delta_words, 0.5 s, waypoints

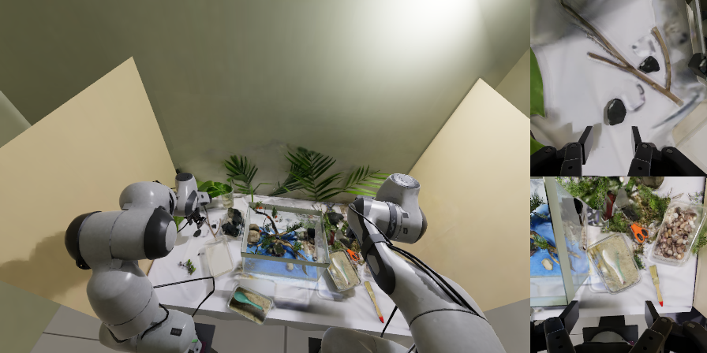R 394 766 382, 3 100 -2, 99 -3 -15, 79. L -332 1016 593, -5 100 -6, 91 2 -42, 47. Camera 1109, 2 73 68, 100 -3 0

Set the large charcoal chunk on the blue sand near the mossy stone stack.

R right 14 up 11 near 7 tipaway 1 ccw 1 tipleft 1 open 10 L open 1
